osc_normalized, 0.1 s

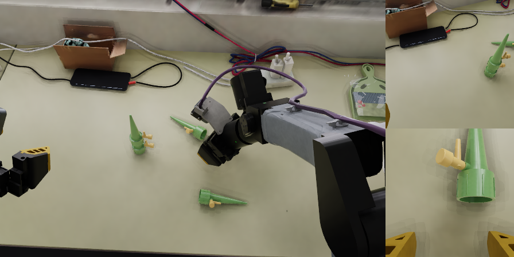R 385 -5 30, 21 50 -84, 86 -50 -9, 50. L 259 317 215, 82 -31 -47, -34 -94 1, 93. Camera 1 7 699, 53 4 -84, 8 -100 0

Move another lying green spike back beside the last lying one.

[0.007, 0.015, -0.020, 0.002, 0.000, 0.004, -0.09, 0.000, 0.000, 0.000, 0.000, 0.000, 0.000, -1.00]
